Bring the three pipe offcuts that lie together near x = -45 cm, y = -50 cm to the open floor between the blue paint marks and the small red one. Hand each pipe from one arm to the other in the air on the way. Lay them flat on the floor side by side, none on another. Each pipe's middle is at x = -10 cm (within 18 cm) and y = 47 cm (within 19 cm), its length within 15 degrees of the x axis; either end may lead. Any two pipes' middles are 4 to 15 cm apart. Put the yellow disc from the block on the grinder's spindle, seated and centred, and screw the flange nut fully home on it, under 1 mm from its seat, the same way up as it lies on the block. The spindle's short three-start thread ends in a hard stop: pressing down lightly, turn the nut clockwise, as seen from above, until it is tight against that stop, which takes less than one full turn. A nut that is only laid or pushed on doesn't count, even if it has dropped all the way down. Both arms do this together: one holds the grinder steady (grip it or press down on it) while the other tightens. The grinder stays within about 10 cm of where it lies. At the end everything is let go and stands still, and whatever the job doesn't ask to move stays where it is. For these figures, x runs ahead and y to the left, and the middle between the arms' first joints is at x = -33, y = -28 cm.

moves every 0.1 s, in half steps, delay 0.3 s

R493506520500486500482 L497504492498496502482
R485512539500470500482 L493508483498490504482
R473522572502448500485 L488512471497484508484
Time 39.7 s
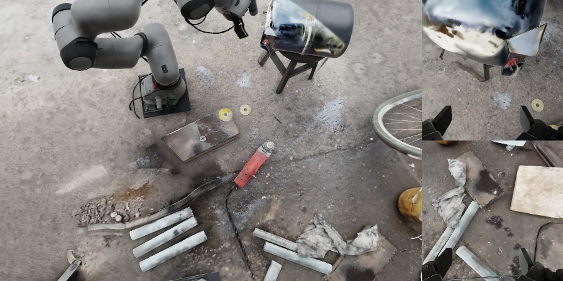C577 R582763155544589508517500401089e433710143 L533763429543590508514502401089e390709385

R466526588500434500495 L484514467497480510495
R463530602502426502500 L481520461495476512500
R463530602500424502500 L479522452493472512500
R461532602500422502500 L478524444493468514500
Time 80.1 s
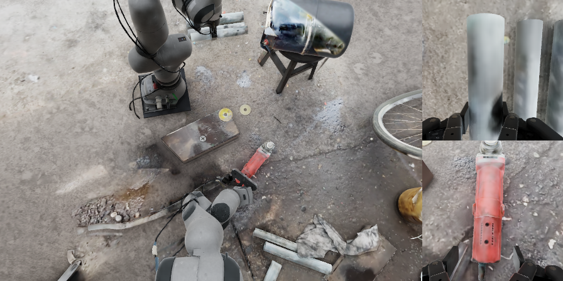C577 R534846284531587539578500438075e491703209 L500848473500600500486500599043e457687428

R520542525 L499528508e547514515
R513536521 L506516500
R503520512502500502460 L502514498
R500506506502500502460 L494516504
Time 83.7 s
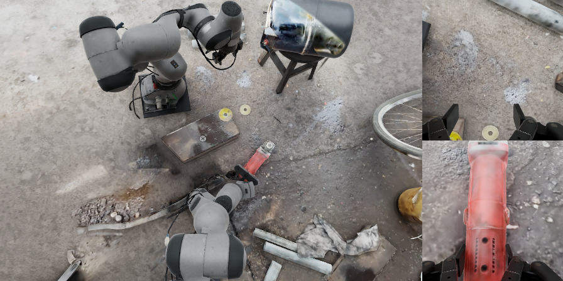C577 R538861291532586539577500437053e494715220 L516812420500600500585500553074e422697362

L512542385502550500500e518478527
L499562396500552500500
L491576403498554500500
L485580425498552500500
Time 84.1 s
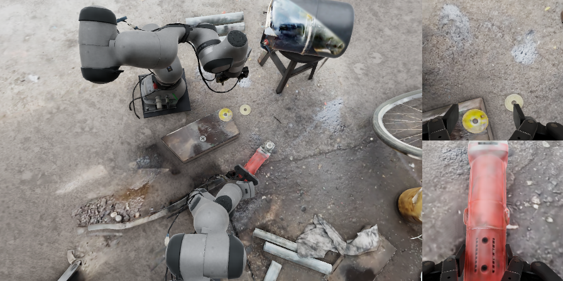C577 R538861291532586539577500437053e494715220 L521818391500600500599500513074e418696370

L484576437500550498500
L489570455500526498500
L492572465
L499558484
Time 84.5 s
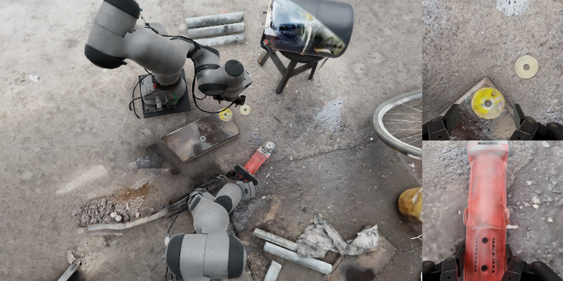C577 R538861291532586539577500437053e494715220 L518831373499600500597501477074e428689377

L503544488
L504520494
L502506494
hold
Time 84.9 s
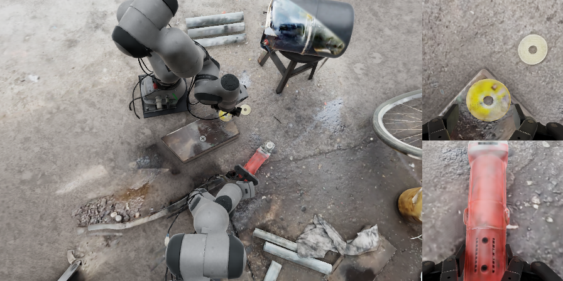C577 R538861291532586539577500437053e494715220 L516846366500600500594500466074e453685382

hold
hold
hold
hold
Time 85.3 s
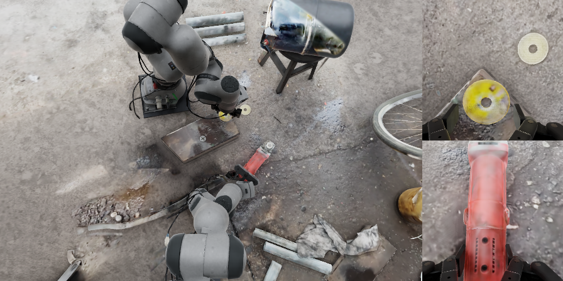C577 R538861291532586539577500437053e494715220 L516847365500600500594500466074e460685385

L502510502
L502518506
L504518504
L502514500e563506573
L500516498
L500514496e540510529
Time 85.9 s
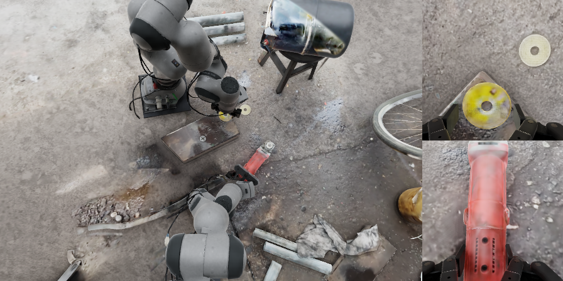C577 R538861291532586539577500437053e494715220 L516849366500600500594500466074e465685389

L498512502e527508518
L498506502
hold
hold
